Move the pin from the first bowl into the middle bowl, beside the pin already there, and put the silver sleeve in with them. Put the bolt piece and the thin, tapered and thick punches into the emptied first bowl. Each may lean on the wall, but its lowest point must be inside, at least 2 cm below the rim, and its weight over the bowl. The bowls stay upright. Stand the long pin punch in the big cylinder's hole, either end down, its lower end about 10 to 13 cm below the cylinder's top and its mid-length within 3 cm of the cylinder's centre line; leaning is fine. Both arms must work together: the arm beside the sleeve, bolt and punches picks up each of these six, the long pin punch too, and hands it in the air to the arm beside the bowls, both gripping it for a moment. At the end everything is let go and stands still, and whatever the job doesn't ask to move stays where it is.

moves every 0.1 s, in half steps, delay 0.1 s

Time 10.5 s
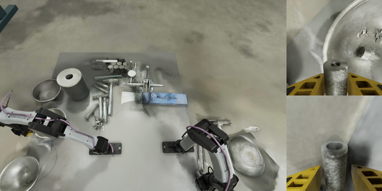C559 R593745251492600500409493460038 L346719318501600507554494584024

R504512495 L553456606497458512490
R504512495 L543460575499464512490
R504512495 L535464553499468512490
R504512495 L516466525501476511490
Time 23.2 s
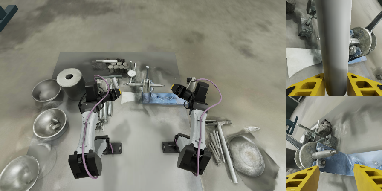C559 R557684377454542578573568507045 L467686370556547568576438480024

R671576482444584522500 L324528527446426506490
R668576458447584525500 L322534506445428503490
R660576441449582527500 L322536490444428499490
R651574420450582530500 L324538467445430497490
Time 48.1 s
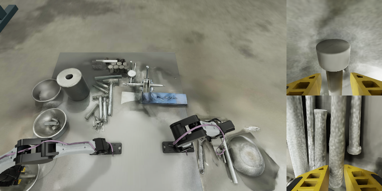C559 R624741314537592508409538483019 L336742256493600503499497600035

R506492500
R502496499
hold
hold
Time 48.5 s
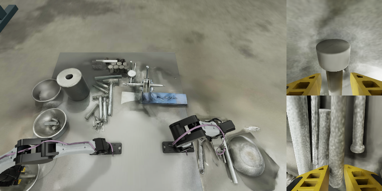C559 R624739314539592508410540483019 L336742256493600503499497600035

hold
R501482498 L500478500
R500464500 L500458500
R501428504501498498490 L498420501
R500402508501494498490 L492384500
R477396539503472497490 L489370530502504507500
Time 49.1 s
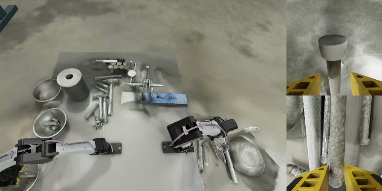C559 R626731314542591509411543484019 L336736256493600503499497600035

R454404566505450497490 L495376563507510506500
R419434604508418494490 L501406615515520506500
R402454626509398490490 L493416658520528512500
R387466635513384483490 L494422683524532517500
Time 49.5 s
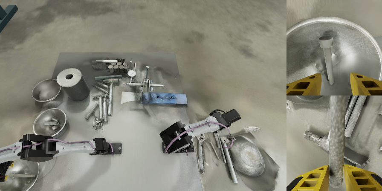C559 R620713329544585528426552458019 L333717267488599506507495600035

R383466635517380478490 L497428688526530520500
R374468624520378472490 L507436683528530520505
R365470618523378469490 L510440677529528523505
R356466607529378464490 L520440674531530523500
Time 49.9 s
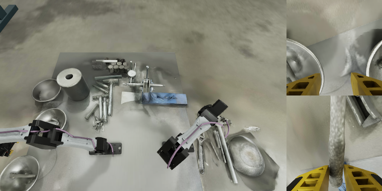C559 R603707347530578555464563431019 L335709293484597517525487596038

R351460602536378462490 L526436675533530524500
R343454585542380462490 L537434672535532522500
R338450573546382463490 L546434671536534520500
R333448555551384465490 L562436665536536519505
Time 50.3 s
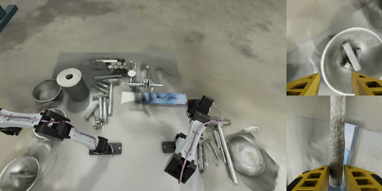C559 R578702360500566575520573435019 L342701320482593533543478587040

R328446541557384468490 L573436662539536517505
R324446521562386472490 L588438653539538515500
R320444504567388475490 L596436647540538513500
R321442481572390481490 L607436638540540511500
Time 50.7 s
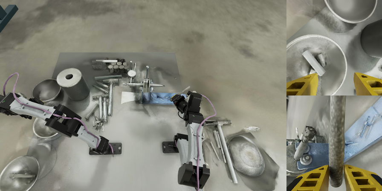C559 R551697365463553576558577475019 L357693344485586549561469573044

R325438465575392486490 L617438632541542509500
R333438445579394491490 L629440619542544506505
R338438427580396497490 L637440611543544504505
R359446419574406504490 L645442597543546502500
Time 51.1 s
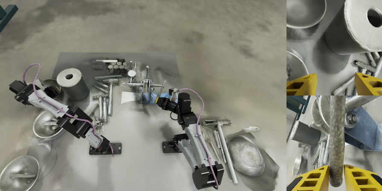C559 R523691357427537558562571533019 L378686362496577564576461551047

R378450416568416509490 L654442587544548500500
R411458431557436512490 L661446570542550497500
R433464442546450513490 L664446559543552495500
R460470464534468512490 L669450541541554493505
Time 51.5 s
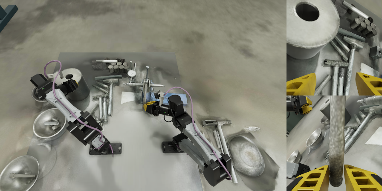C559 R504687344408524530538556573019 L408680374518564575586453520049

R477476479524480511490 L672450530542556491505
R487482488516488509490 L676454510541558489500
R490486491512490508490 L676456495539560486500
R490490491510490507490 L673460476538562484500
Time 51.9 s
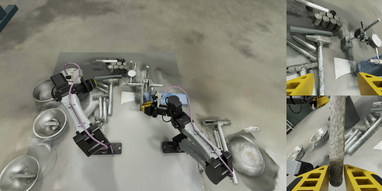C559 R503685342406521528534552578019 L434677375539553575586449491053

R490490491509490507490 L671464461538564484500
R490490491509490507490 L666470441536566481506
R493490494507494504490 L662472427535568479506
R497492497505496504490 L650476409533570478505
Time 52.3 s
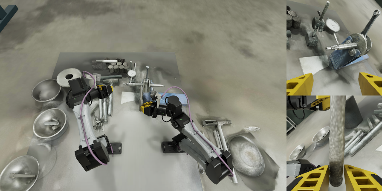C559 R501684341405518524530550581019 L465675364569537562571447454059

R498496499 L643478397532572476500
L628486399527568478500
L618492406524562480500
R501504502 L598490447519544485500
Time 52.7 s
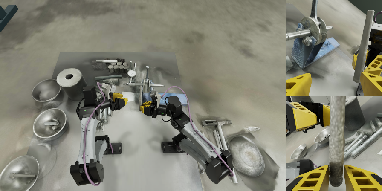C559 R501683341404516523528549582019 L485676348588525540548447430060

L584486482514526487500
L573478514513510489500
L565482535510498493500
L555484542510492494487
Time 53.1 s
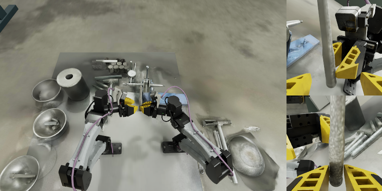C559 R501684341404516523528549582019 L499678340595520523530448420060

L546484542510490494487
L528482535510490494493
L514480525510492494500
L505478518510494494500
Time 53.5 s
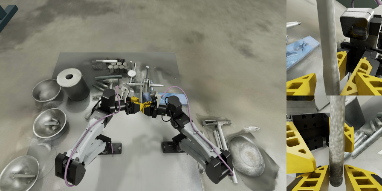C559 R501684341404516523528549582019 L506679344595520525532448421048

L506480510510498494500
L506482508510500494500
L507482506507500496500
L505486504507502496500
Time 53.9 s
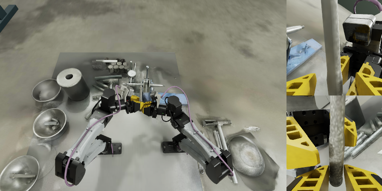C559 R501684341404516523529549582019 L506678346594518528533449421048

L503492503
L501494502
hold
hold
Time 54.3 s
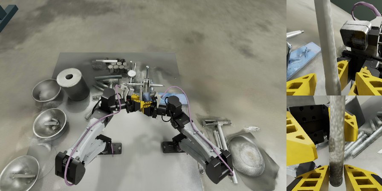C559 R501684341404517523529550582019 L507677347595517528533451419048

hold
hold
hold
hold
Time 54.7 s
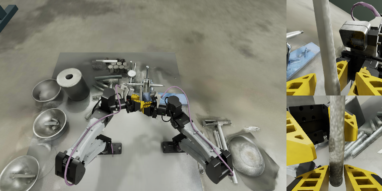C559 R501684341404517523529550582019 L507676346595516528532451419048

hold
hold
hold
L498502501498498501460
